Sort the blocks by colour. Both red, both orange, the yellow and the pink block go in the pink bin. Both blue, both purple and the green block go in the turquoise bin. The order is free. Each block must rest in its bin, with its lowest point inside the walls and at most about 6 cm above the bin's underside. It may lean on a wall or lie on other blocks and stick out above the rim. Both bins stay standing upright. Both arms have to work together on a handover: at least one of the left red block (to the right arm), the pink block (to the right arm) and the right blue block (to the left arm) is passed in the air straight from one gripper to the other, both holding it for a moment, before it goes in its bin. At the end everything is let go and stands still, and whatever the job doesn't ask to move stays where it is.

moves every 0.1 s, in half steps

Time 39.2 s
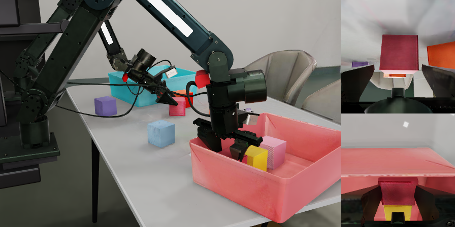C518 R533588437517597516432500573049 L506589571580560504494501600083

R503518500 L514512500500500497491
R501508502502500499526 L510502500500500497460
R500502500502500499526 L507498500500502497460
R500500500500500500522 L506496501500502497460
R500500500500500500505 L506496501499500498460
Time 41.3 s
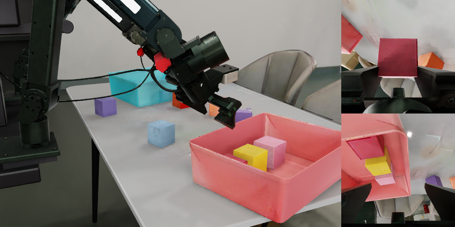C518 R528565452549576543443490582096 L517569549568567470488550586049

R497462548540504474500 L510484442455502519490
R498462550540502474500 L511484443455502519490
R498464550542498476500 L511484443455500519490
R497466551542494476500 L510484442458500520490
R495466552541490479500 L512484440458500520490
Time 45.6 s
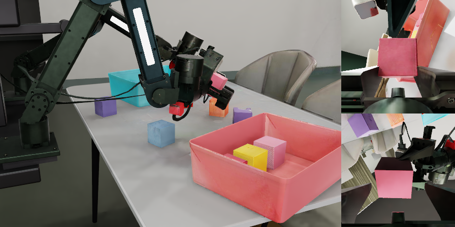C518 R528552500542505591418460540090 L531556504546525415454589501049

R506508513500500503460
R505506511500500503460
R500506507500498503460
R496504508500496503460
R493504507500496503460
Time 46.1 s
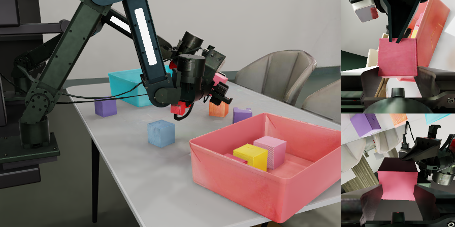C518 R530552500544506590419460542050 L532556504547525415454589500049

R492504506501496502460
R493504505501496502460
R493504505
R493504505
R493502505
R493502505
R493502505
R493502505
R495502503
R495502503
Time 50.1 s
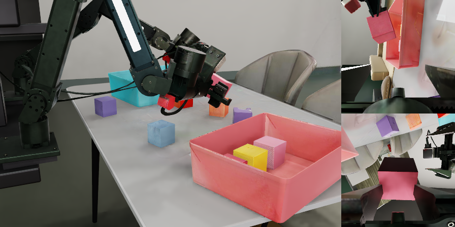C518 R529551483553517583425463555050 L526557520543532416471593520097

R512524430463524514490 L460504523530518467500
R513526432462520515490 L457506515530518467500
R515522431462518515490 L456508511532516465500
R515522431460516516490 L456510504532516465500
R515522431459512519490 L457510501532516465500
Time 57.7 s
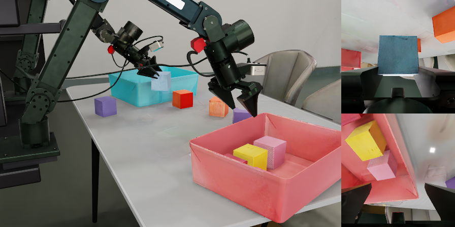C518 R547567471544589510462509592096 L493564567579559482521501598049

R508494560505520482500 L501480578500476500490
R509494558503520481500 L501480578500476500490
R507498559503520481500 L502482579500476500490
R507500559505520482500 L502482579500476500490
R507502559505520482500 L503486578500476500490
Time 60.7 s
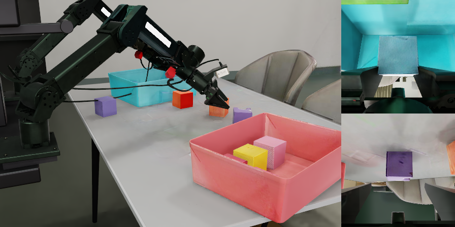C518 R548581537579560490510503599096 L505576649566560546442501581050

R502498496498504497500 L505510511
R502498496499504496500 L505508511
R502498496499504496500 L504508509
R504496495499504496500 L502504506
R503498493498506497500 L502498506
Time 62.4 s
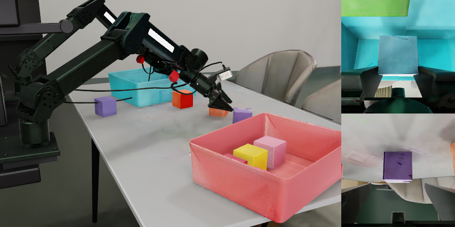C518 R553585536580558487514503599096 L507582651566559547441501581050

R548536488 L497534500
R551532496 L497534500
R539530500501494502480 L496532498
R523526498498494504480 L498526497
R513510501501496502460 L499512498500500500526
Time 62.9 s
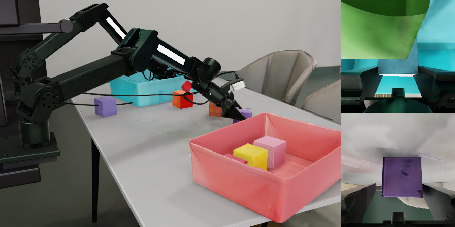C518 R562591534580558487514503599072 L506588651566559547441501581051

R504502502501498502460 L499506498500500500526
R501502504501496502460 L499500498500500500521
R501502504501498502460 L498502497
R501502504500498500460 L498504497
R500502503500498500460 L498504497
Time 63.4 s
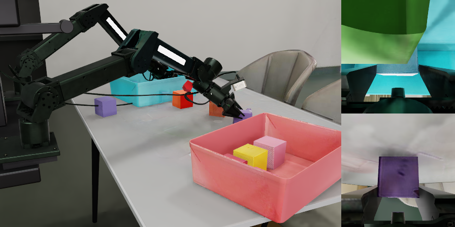C518 R562591534580559487514503599049 L506588651566559547441501581073

R500502503500498500460
R495484503 L499490498
R490464507 L500478497
R472444520503496505490 L495452489
R458432527509496509490 L489432481500502500500
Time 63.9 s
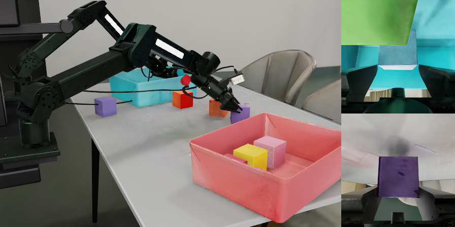C518 R559585536579560490511502599049 L505583649566559547441501581073

R450444530515494519490 L483428468495508496500
R451460527521492527490 L477436460490510492500
R464480515516494523490 L480462465490510492500
R464482515517494525490 L479466463488514489500
R458478520521492529490 L475462454484518484500
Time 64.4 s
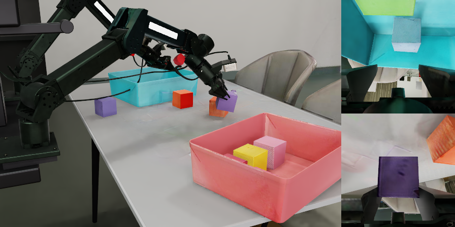C518 R550577542569572502506492599049 L501572642571558540446508584073

R448470527526490533490 L472452446482522481524
R447464530529490534490 L473450443482522478524
R447466532529490534490 L471456437482522478513
R446472531527488535490 L470460436481522479500
R445472529529488534490 L470460436482524478500
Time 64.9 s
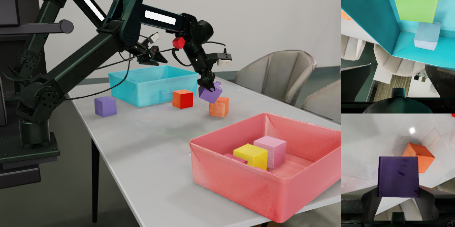C518 R536571551543586526502470595049 L492562628584551518463529588097

R446470531529490534490 L468462437482524478500
R446470531529490534490 L468466437482522478500
R443474530527488535490 L469466434481522479500
R442472533527488535490 L467466433482522478500
R444472532526488533490 L467466433482524478500
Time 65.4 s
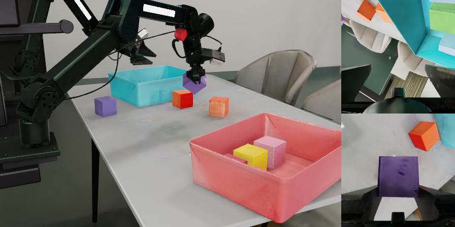C518 R523565558516586548504451587049 L483556613592538497483547587097

R442472533527490535490 L466468431482524478500
R442470533527490535490 L466468431483524480500
R441470531529488534490 L468470430483522480500
R441474531527488535490 L468470430482522478500
R444472535529488534490 L468472430483522480500
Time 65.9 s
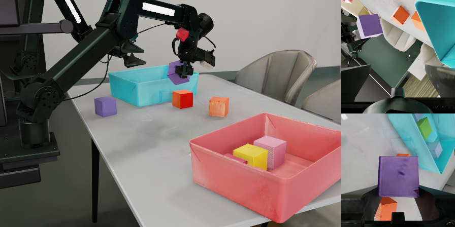C518 R509560565489575565513436576049 L475551597595523478504560580097

R444472535529488534490 L471474430483522480500
R442474533529488534490 L475476437489516484500
R445470533527488532490 L481480442492512489500
R464474525520492522490 L489484464497508492500
R468478520516494516490 L496490476499504496500
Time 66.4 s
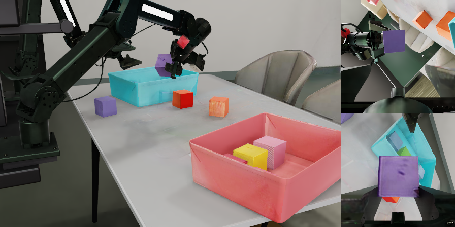C518 R499556572468558575524428565049 L471548586594512468516565574097

R469484519512496514490 L498492480
R469482519512494514490 L499494481
R471478518512494511490 L501494487
R479482512510496508490 L500496490
R485486510506498505490 L500496493
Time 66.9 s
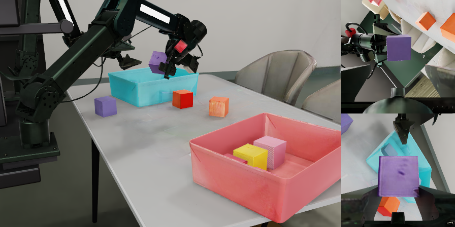C518 R493554575462550578528426561049 L471547583594512468517565574097

R487486509 L501498494
R484486509 L502498496
R484486509 L504498495
R484486509504500502490 L504498495
R492490506 L502498496
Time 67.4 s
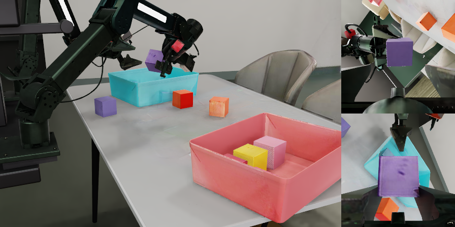C518 R490553577461548578529426560049 L471548582594512468517565574097

R500492503
R500492500
R500492500
R500492500
R500492500
R500492500
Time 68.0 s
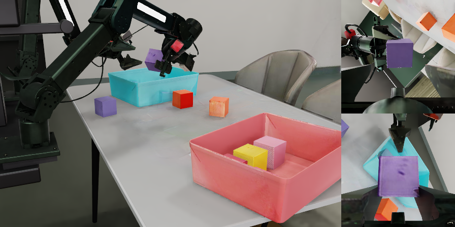C518 R489552577461548579529425560049 L471547582594512468517565574097

R500496500
hold
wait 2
L523504494
L540508491
L545508495
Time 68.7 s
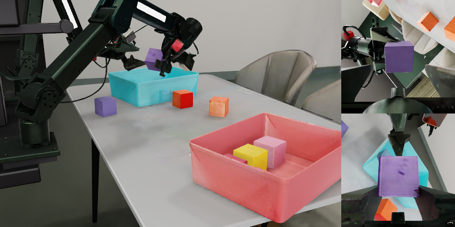C518 R489552577461547579529425559049 L475548580594512467518564574097

L537506496
L531504495
L527504496
L520504498
L518504497
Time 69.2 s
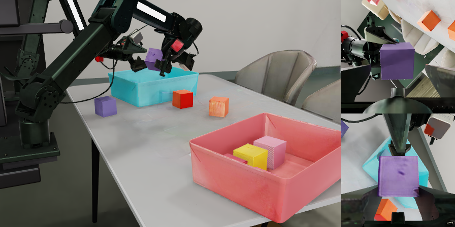C518 R489552577461547579529425559049 L482549579594512467518564574097

L514504500
L514502500498500501460
L516502499498500501460
L515504497498500501460
L507506500498500501460
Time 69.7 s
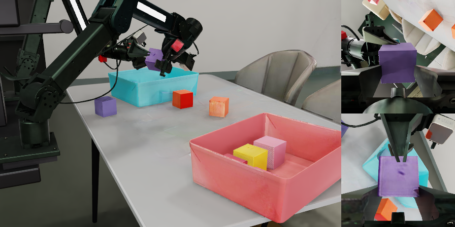C518 R490552577461547579529425559049 L485549578594511467519564574051

L503504500498498501460
L501504502498498501460
L501504502498500501460
L501504502498500501460
L501506502
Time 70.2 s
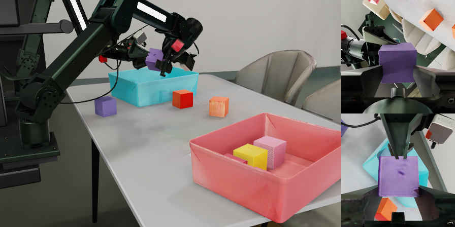C518 R490552577461547579529425559049 L485549578594511467519564574049

L501504502
L498504501
hold
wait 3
R497498500500498500540
R497498500500498500540
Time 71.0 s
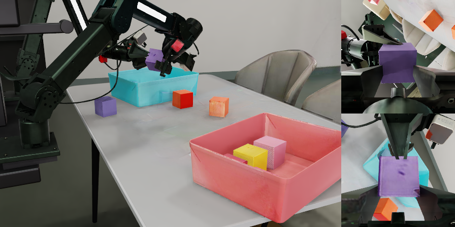C518 R489552577460547579529425560064 L485550578594512467518565574049

R498498501502498499540
R506504501500502497523 L500496497
R510504498499504498509 L500494497
R508506497 L502494499
R506504498 L502496499
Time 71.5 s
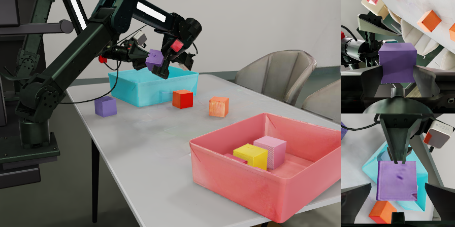C518 R489552578460546579529425559097 L485550578594512467517565574049

R504502499 L500496497
hold
R512502496 L494498502
R521502492 L486496505
R542508483500498493500 L468496513501498502490
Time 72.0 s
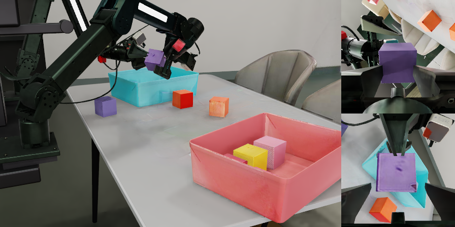C518 R492552577461547579529425559097 L484550579594512467518565574049

R556514475500494486500 L453496520
R553516475499490474500 L448502534502490513490
R542518476499488464500 L449508543503484525490
R535520480499486457500 L457516547504478534490
R533518484499484454500 L464526550505476538490
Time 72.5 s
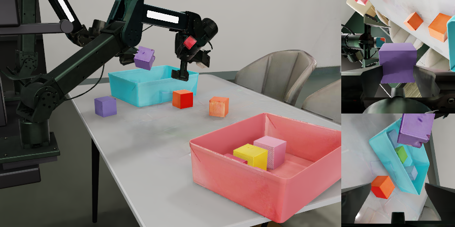C518 R504555572468556577506421561097 L473549588594526478500565576049

R536520482498484455500 L470528551504476541490
R535522480498486455500 L472526554507478541490
R538522478498486455500 L470526555507480544490
R539518482499486454500 L470526555507482544490
R538514485501486453500 L471526552508486546490
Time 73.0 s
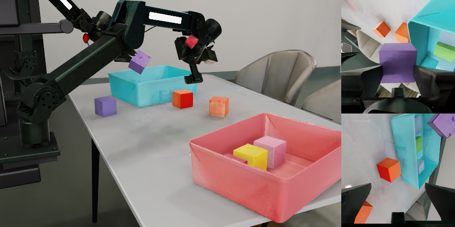C518 R512560568481566572474425561097 L467554600583555495468556577049

R538514485501486453500 L471526552508488546490
R538514485501486453500 L471526552506490547490
R540514484501486453500 L471528552504492548490
R540514484501486453500 L470528551504494548490
R541516486502486450500 L468528549504496548490
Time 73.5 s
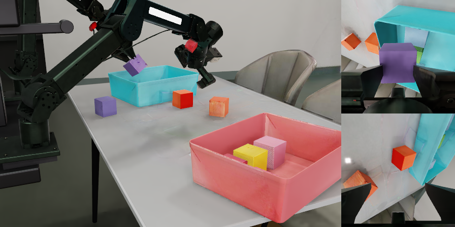C518 R520565563497571571444440558097 L463559613559580503446537576049

R540516487502484450500 L468526549502498548490
R539514490503484452500 L468526549502500548490
R538514488501486453500 L466528546500502549490
R538514488501486453500 L467530543498504550490
R539514490502486450500 L467532543496506549490
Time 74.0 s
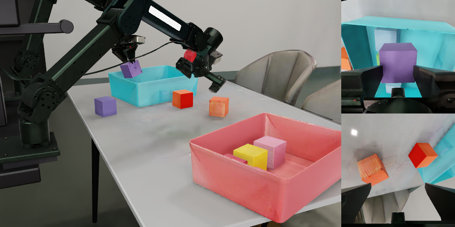C518 R526570560512570571423461551097 L459564624531595504438517577049

R539514490502486450500 L467534540494508548490
R539516492502486450500 L469544532492510545490
R535514495502486454500 L472546522493508539490
R525506497503490469500 L475534510494506526490
R523510501501494477500 L482522503496504515490
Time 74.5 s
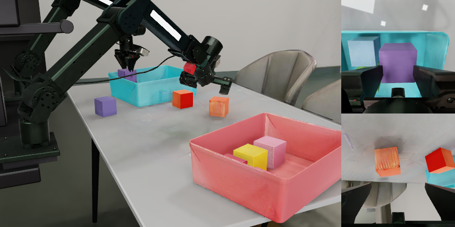C518 R534575557527563573410489543097 L454573631502600500440501580049

R523518501501494480500 L488518501499502508490
R520524501500494483500 L491520501497500507490
R516520499500496486500 L493518500
R514514500499496488500 L493516500
R508510501500496493500 L494508502
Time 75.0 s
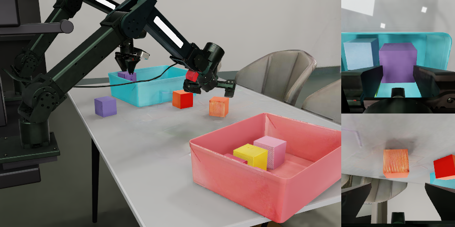C518 R538579557531560573408499540097 L454576632501600499440501580049

R506510505 L493508500
R509506509 L492510499
R510508510 L490512497
R507508510 L490512497
R503506505 L492508499
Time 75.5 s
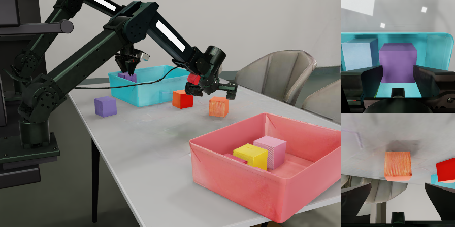C518 R540581558532560574408500540097 L454578632501600499440501580049

L493506497
L493506497
L492504499
L493504497
L493502497
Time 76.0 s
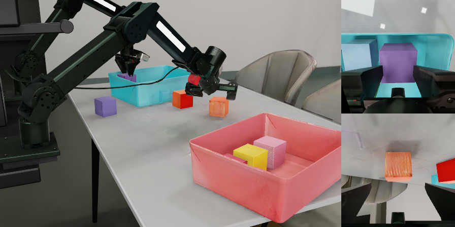C518 R540581558532560574408500539097 L454578632500600499440501580049

L494502499
hold
hold
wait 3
R510516525 L500516500
R519532548 L500534500
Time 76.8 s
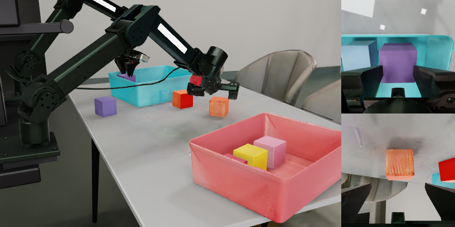C518 R542582561532558575408501539097 L453580632499600498440501580049

R512538535 L500534500
R506542537 L501532502
R517536545 L502534503
R514534534498502501479 L501532502
R504532519496502505479 L500522500
